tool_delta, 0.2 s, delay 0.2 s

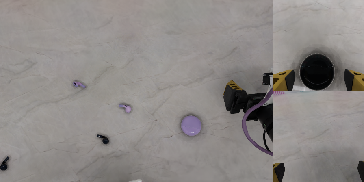R 270 705 229, -17 49 85, 98 11 14, 93. L -10 746 -38, -16 81 56, 97 3 23, 62. Camera 780, 0 96 29, 100 0 0

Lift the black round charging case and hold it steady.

R500500500 L491498517500499497499
